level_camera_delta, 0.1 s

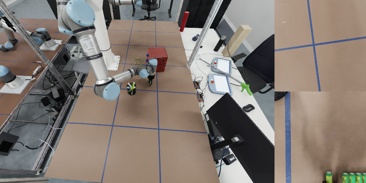R 135 990 797, 0 100 0, 8 0 100, 15. L 167 720 1872, 13 99 2, -23 4 -97, 88. Camera 1009, 0 82 58, 100 0 0

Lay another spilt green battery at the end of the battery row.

R488456513500498500509
